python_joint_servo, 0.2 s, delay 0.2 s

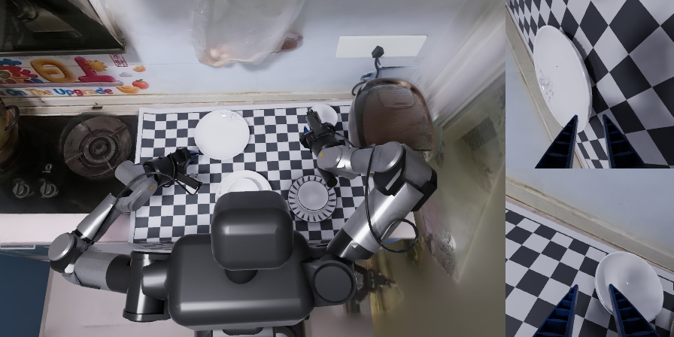R joints 59 -152 -30 -116 11 36 37, 522 -258 103, 79 14 -60, 35 -91 25, 36. L joints -19 65 -23 -117 -113 -43 7, 438 176 64, 52 -52 -67, -48 47 -74, 28. Camera -46 -37 1206, 35 0 -94, -4 -100 -1
right.servo_j([1.031, -2.648, -0.526, -2.020, 0.192, 0.624, 0.645])
right.gripper.move(0.036)
left.servo_j([-0.333, 1.126, -0.405, -2.042, -1.975, -0.750, 0.117])
left.gripper.move(0.028)

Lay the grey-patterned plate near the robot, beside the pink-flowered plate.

right.servo_j([1.037, -2.701, -0.537, -1.987, 0.153, 0.641, 0.651])
left.servo_j([-0.330, 1.126, -0.402, -2.045, -1.977, -0.748, 0.117])
left.gripper.move(0.027)
